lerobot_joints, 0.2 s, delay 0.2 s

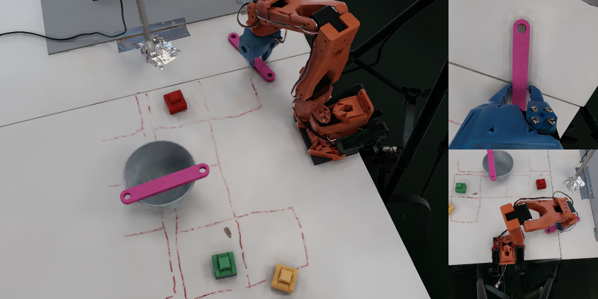R joints 73 -3 37 52 -84, 41 -179 13, 0 -11 -99, -93 -35 4, 20. Camera 256 298 659, -13 -44 -89, -96 29 0
{"j1.pos": 72.7, "j2.pos": -2.7, "j3.pos": 36.7, "j4.pos": 51.7, "j5.pos": -83.9, "grip.pos": 18}

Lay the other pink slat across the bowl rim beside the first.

{"j1.pos": 64.6, "j2.pos": -5.5, "j3.pos": 26.7, "j4.pos": 64.7, "j5.pos": -83.9, "grip.pos": 0}
